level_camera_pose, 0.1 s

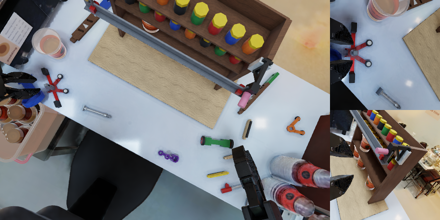R 221 480 -59, -8 51 86, 63 69 -35, 32. L -376 741 143, 46 87 19, 39 -1 -92, 28. Camera 840, 9 99 9, 100 -9 0
R555620235492551586563569465032 L406685286546587519539499408028

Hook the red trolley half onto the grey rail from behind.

L407687286546587518538499408028
